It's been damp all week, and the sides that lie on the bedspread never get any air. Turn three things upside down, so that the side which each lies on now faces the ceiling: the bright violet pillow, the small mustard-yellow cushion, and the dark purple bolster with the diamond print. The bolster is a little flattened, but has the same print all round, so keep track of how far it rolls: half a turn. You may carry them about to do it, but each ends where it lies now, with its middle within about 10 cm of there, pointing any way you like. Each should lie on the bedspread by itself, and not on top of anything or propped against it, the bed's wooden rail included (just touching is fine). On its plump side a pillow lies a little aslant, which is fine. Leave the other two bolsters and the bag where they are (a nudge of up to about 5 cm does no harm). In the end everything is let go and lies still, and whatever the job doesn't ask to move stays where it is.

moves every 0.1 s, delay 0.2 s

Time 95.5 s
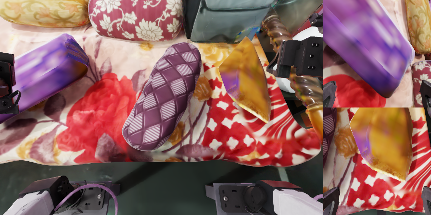C564 R574567305507587548599500485090 L398573306451560563520437575088

L505490485479513507500
L503500485485508505500
L503507485489505503500
L501505488492503503500
L501502490494502502500
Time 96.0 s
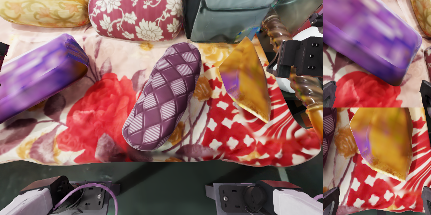C564 R574567305507587548599500485090 L399566306455569558536455582088

L500501492496502502500
L500499493497501502500
L499497496
L499496497
L499496498
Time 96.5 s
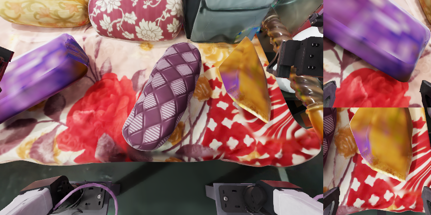C564 R574567305507587548599500485090 L400568303456572554538460583088

L499497499
L499498500
hold
hold
hold
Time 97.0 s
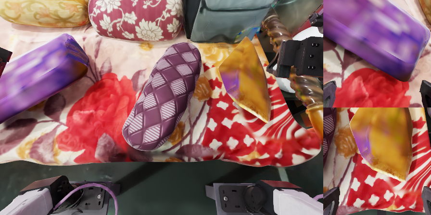C564 R574567305507587548599500485090 L400567303456571554539461583088

hold
hold
hold
hold
hold
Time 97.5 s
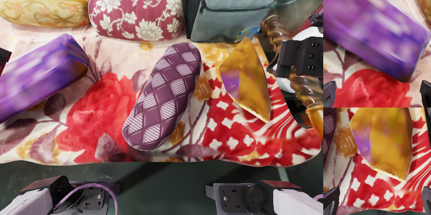C564 R574567305507587548599500485090 L400567303455571554539461584088

hold
hold
hold
hold
hold
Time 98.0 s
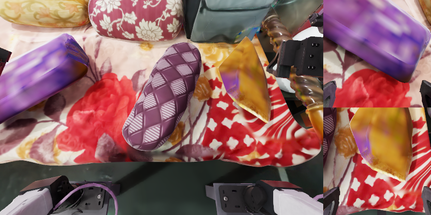C564 R574567305507587548599500485090 L400567303455571554539461584088

hold
hold
hold
hold
hold
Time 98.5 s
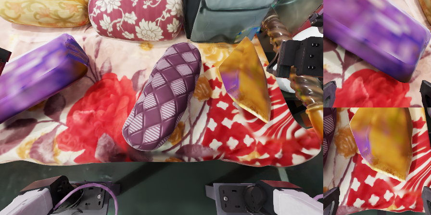C564 R574567305507587548599500485090 L400567303455571554538461584088

done
